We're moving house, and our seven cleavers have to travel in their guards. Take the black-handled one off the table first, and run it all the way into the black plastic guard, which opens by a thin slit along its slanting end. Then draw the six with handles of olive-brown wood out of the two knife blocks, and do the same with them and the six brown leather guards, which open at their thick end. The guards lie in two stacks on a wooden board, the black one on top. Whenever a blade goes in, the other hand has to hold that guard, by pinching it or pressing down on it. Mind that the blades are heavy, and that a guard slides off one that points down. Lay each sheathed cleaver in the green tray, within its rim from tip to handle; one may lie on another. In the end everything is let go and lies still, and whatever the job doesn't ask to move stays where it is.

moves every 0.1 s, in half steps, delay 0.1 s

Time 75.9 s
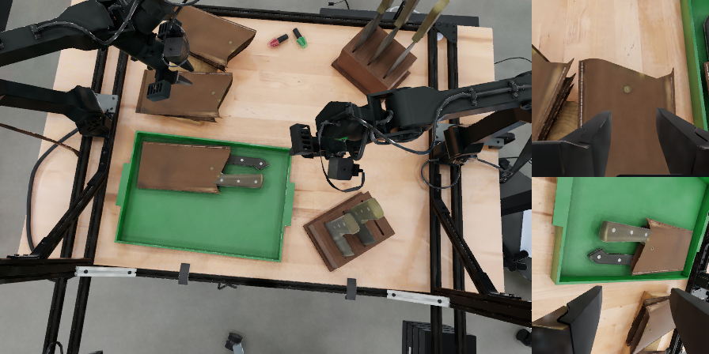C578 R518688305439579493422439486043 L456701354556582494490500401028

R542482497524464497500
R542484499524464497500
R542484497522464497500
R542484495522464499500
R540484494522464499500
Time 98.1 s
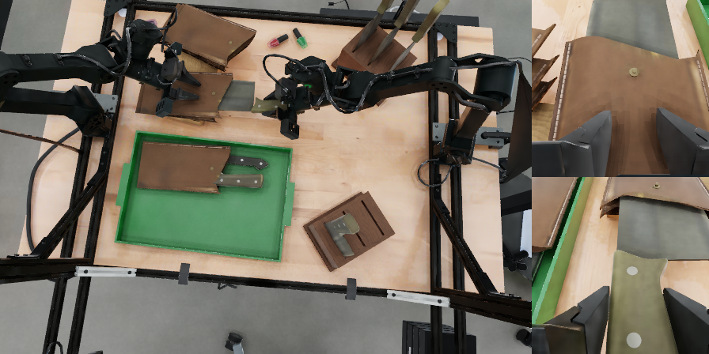C578 R498721344420560503506504600033 L457722355578562493490501400028

R468500504
R470502504
R470502504
R480500501
R480500501
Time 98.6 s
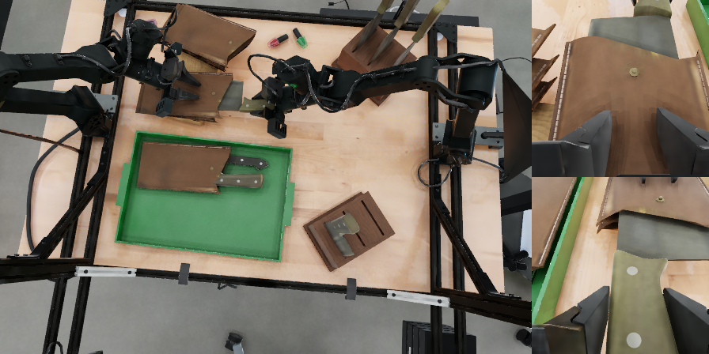C578 R491722345420560503506504600033 L457722355578562493490501400028

R474498502
R470500504
R472502504
R470500502
R470498502
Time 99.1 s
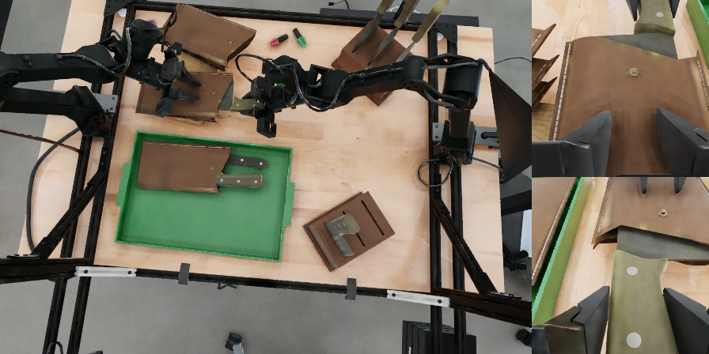C578 R484723345420560503506504600033 L457722355578562493490501400028

R470500502
R472502504
R474500504
R478502501
R480500501
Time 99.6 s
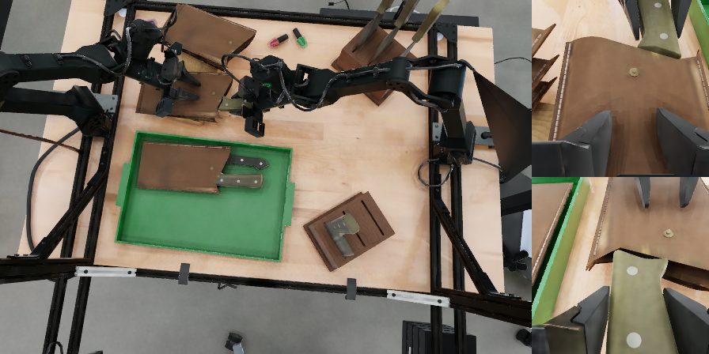C578 R477723346420560503506504600033 L457722355578562493490500400028

R482500501
R490500501
R496498500
hold
hold
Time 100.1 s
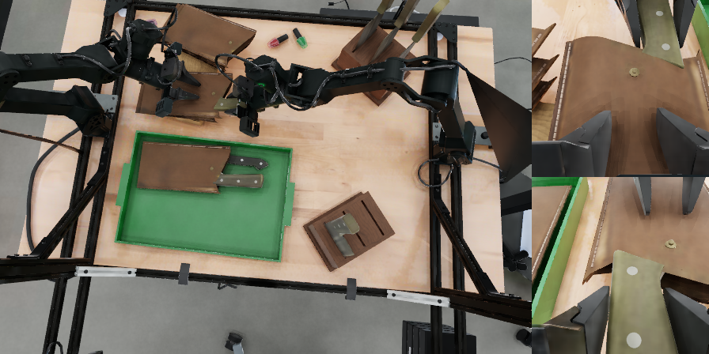C578 R475724346421561503506504600033 L457722355578562493490500400028

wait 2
L500490500
L500478498498500502500
L500468500
L502470502502500500500
R498482494501500510490 L498460500503500514500
R497464488503502518490 L492444500504500528500
